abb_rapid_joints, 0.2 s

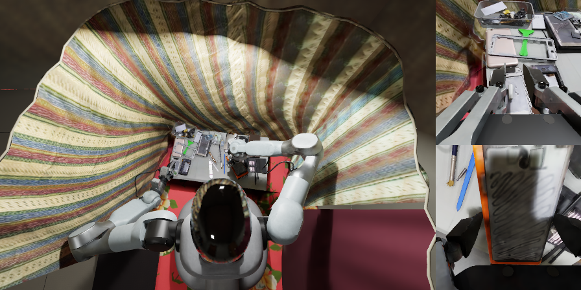R joints 25 60 -94 98 141 -36 47, 361 -118 54, -6 -4 -100, 44 -90 1, 82. L joints 85 -20 4 -105 -52 -21 -16, 372 307 78, 83 -25 -50, -29 -96 1, 21. Camera 65 4 1335, 32 0 -95, -2 -100 -1
T_ROB_R: MoveAbsJ [24.9,59.8,-93.9,97.7,141.0,-36.0,47.5], vmax, fine, tool0;
T_ROB_R: g_MoveTo 82.4;
T_ROB_L: MoveAbsJ [85.2,-20.4,4.2,-104.7,-52.4,-20.7,-15.8], vmax, fine, tool0;
T_ROB_L: g_MoveTo 21.5;

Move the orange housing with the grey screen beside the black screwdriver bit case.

T_ROB_R: MoveAbsJ [26.3,59.9,-97.8,102.6,136.5,-35.5,44.5], vmax, fine, tool0;
T_ROB_R: g_MoveTo 69.7;
T_ROB_L: g_MoveTo 22.3;
